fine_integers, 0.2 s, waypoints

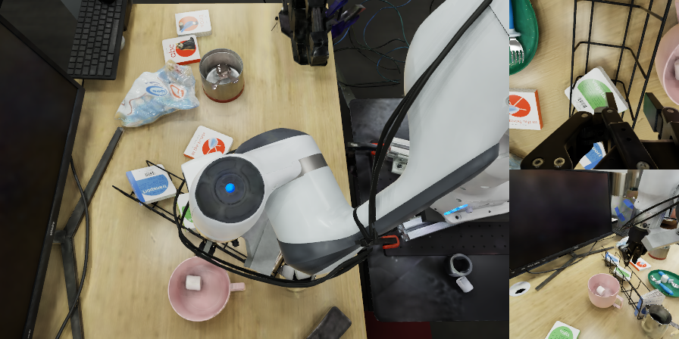R 524 120 165, 13 -10 -99, 38 92 -4, 33. Camera 454 275 851, 0 -37 -93, -100 1 0
52447,12001,16492,5780,29323,-1107,3292

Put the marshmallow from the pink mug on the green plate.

54554,16276,15024,4852,29085,-1561,3213
